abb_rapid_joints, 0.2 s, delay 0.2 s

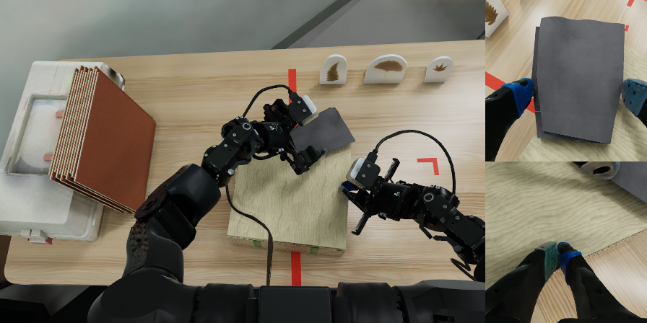R joints 15 49 -53 82 31 25 -3, 276 -107 96, 41 65 -64, 85 -53 1, 0. L joints -45 -9 61 42 -35 -31 17, 389 -49 109, 33 -69 -65, -89 -46 4, 83. Camera 1 5 928, 37 10 -92, 2 -99 -11
T_ROB_R: MoveAbsJ [15.1,49.4,-53.1,81.5,30.7,25.5,-3.1], vmax, fine, tool0;
T_ROB_R: g_MoveTo 0.0;
T_ROB_L: MoveAbsJ [-44.7,-9.0,60.7,42.4,-35.0,-30.9,17.2], vmax, fine, tool0;
T_ROB_L: g_MoveTo 83.3;

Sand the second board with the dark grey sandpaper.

T_ROB_R: MoveAbsJ [16.7,50.1,-56.7,81.0,31.5,24.6,-3.5], vmax, fine, tool0;
T_ROB_L: MoveAbsJ [-47.4,-12.6,67.5,36.7,-38.3,-35.1,10.8], vmax, fine, tool0;
T_ROB_L: g_MoveTo 49.7;
